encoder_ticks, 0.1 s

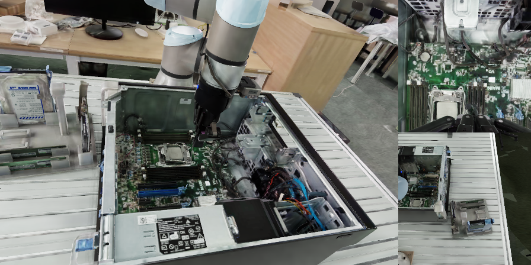R joints 66 -100 131 -122 -91 67, 383 -24 119, 0 -1 -100, 100 -1 0, 0. Camera 763 -214 491, -70 34 -63, 25 94 23
2800,912,3539,661,1016,2808,0

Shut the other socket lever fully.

2735,940,3553,617,1017,2743,0
